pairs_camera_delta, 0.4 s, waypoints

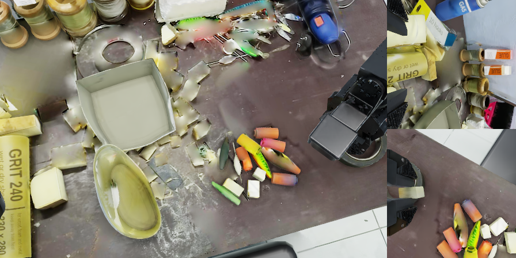R 277 20 707, 9 43 90, -72 -59 36, 17. L -376 85 627, 0 -61 79, 100 0 0, 82. Camera 767, 0 -31 -95

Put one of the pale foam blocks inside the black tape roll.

R: position x=+32 y=-6 z=+13 rotation rx=+5.8 ry=+0.8 rz=+11.3 grip=-14
